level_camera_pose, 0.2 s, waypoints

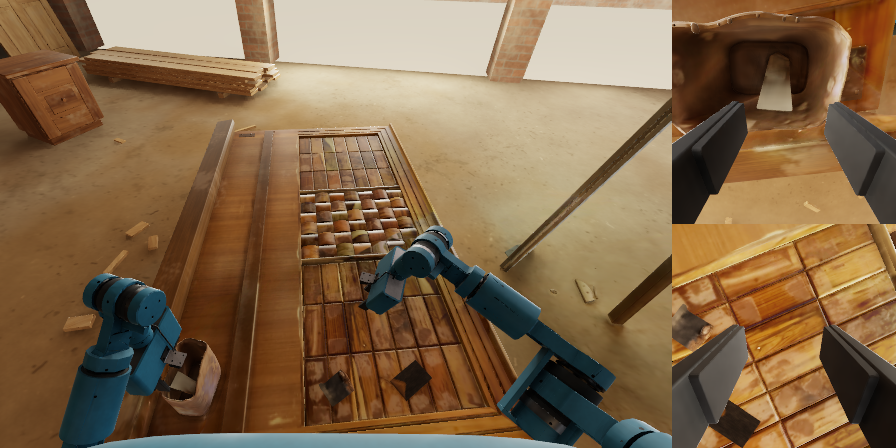R 87 712 488, -38 91 18, 32 -5 95, 47. L -360 715 294, -1 100 -1, -6 -1 -100, 52. Base. Camera 891, 0 68 74, 100 -1 0
R522678372462591518532495595047 L410679323499600499494499400052 B500500500

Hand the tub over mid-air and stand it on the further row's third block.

R522678373462591518536497593044 L410678321510600497490498401046
